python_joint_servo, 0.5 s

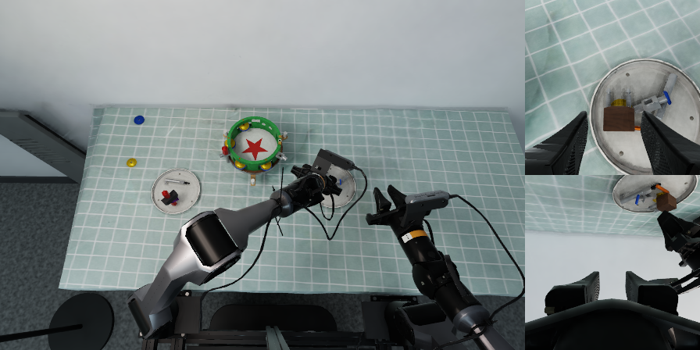R joints 10 55 -12 3 -16 -2, 283 -245 173, 90 17 -40, -19 98 0, 29. L joints -54 125 -91 26 28 -45, 370 -109 60, 51 -28 -81, -47 -88 1, 48. Camera 36 50 851, 39 1 -92, 2 -100 0
right.servo_j([0.168, 0.965, -0.209, 0.049, -0.277, -0.043])
right.gripper.move(0.029)
left.servo_j([-0.950, 2.180, -1.583, 0.445, 0.493, -0.784])
left.gripper.move(0.048)

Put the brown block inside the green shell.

right.gripper.move(0.030)
left.servo_j([-0.954, 2.195, -1.583, 0.447, 0.478, -0.796])
left.gripper.move(0.049)
